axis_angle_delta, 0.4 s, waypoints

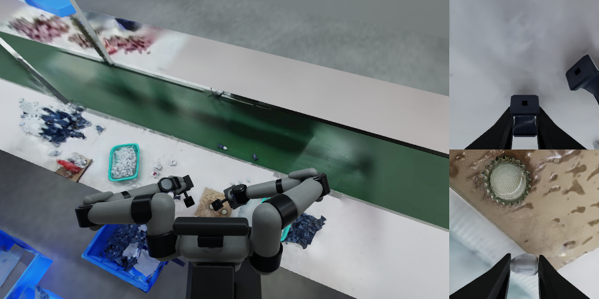R 243 -64 25, 0 1 -100, 89 46 1, 23. L 326 193 23, 24 10 -97, -45 89 -2, 19. Camera -136 -44 1198, 50 2 -86, 0 -100 -2

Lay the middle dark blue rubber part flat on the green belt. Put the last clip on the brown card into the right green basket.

right position: -1.0 -6.9 7.1; rotation: -0.66 0.46 -0.59 0.6; gripper: 1.3
left position: 4.2 -6.6 5.1; rotation: 0.89 -0.14 0.44 0.5; gripper: 0.7
